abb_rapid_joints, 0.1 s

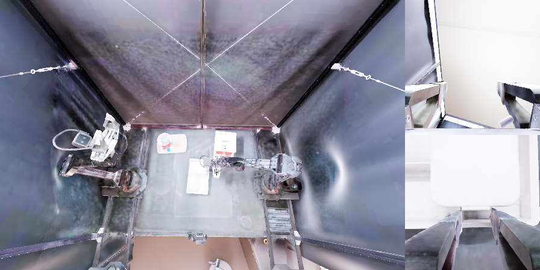R joints -15 2 36 20 19 -29, 91 -48 86, 4 56 -83, 100 -6 1, 22. L joints 0 -45 20 -16 -52 4, 62 313 752, 25 -22 94, -96 7 27, 64. Camera -202 0 1256, 42 -1 -91, 1 -100 1
T_ROB_R: MoveAbsJ [-15.0,2.0,35.5,19.6,18.7,-28.7], vmax, fine, tool0;
T_ROB_R: g_MoveTo 22.4;
T_ROB_L: MoveAbsJ [0.0,-45.3,19.8,-16.0,-52.3,4.5], vmax, fine, tool0;
T_ROB_L: g_MoveTo 63.6;

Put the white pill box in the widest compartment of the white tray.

T_ROB_R: MoveAbsJ [-15.2,2.1,35.3,19.7,18.6,-29.1], vmax, fine, tool0;
T_ROB_R: g_MoveTo 0.0;
